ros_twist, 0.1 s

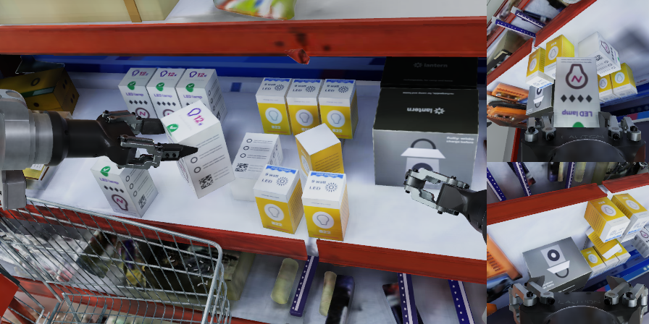R 480 -242 182, 78 31 -54, -4 89 45, 93. L 513 105 238, 56 -64 -53, 75 66 0, 61. Camera -3 -188 705, 68 28 -68, 20 -96 -20

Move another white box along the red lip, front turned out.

right_twist: {linear: {x: 0.049, y: 0.042, z: -0.025}, angular: {x: -0.16, y: 0.11, z: -0.13}}
right_gripper: {position: 0.094}
left_twist: {linear: {x: -0.015, y: 0.103, z: -0.005}, angular: {x: 0.05, y: 0.03, z: 0.19}}
left_gripper: {position: 0.056}
